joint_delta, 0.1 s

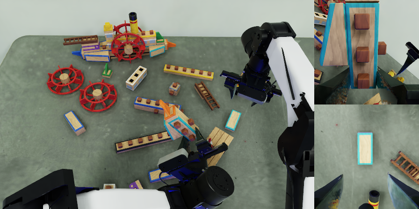R joints 5 132 132 -88 0 -148, 454 -268 116, 0 0 -100, 46 89 0, 57. L joints -71 118 72 22 -69 -63, 314 -98 148, 98 0 -18, 11 -77 63, 31. Camera 5 -8 708, 58 0 -81, 1 -100 0

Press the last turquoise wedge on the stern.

R499485428558500499501 L500500500500500500469
